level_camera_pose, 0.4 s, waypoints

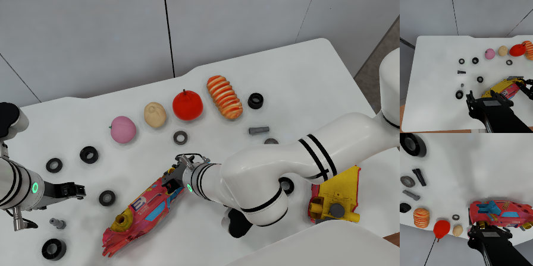R -60 644 230, -40 83 38, -69 0 -72, 20. L -254 560 147, -5 98 17, 96 0 28, 62. Camera 748, 0 89 45, 100 0 0
R485661307460583538431500428020 L436640287495598517596500528062

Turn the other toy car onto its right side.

R485661307461584538431500428032 L436640287496598518596499528062
